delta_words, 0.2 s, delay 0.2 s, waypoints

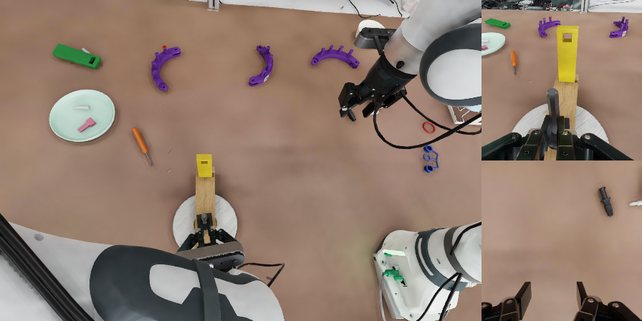R 341 499 354, -1 100 0, 100 1 6, 58. L -21 606 88, -15 57 81, 98 0 18, 12. Camera 706, 10 92 39, 99 -10 0

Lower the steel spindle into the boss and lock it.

R tipaway 0 close 1 L down 1 away 1 ccw 2 close 12
